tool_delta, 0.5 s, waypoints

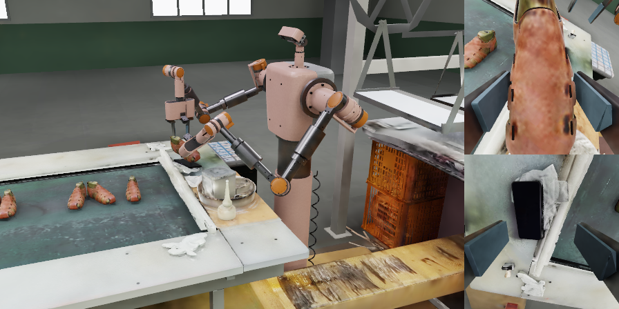R -248 641 2061, -1 100 -1, -82 -1 -57, 67. L -186 639 1794, -37 56 74, 73 -32 60, 60. Camera 827, 0 34 94, 100 0 0

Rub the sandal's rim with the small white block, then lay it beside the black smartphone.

R401442541501500498495 L510496483489523457460
